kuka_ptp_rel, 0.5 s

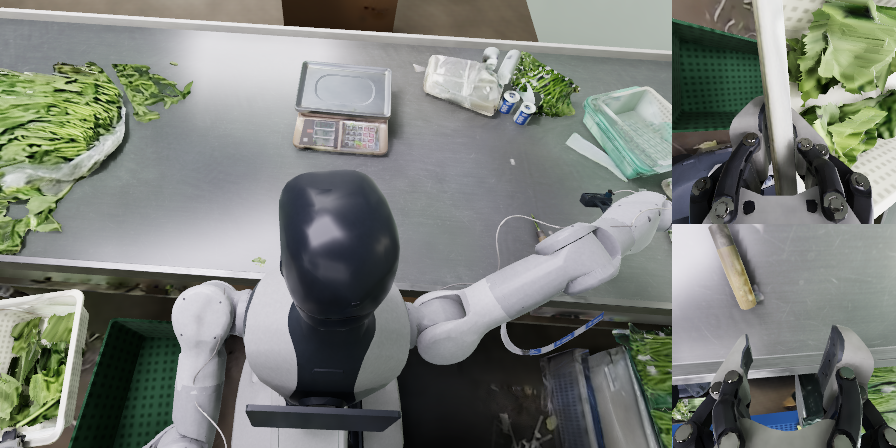R joints -117 47 43 -59 50 -46 43, 301 -736 128, 17 -11 -98, -3 -99 10, 63. L joints -24 88 -12 -82 -1 2 -75, -256 698 92, 34 52 -78, 86 15 48, 7. Camera -193 -9 1117, 46 0 -89, 5 -100 2

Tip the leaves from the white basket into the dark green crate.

R: GRIP(63.4)
L: PTP_REL {A1 3.08, A2 1.15, A3 7.69, A4 -3.50, A5 6.61, A6 -2.17, A7 7.84}
L: GRIP(0.0)
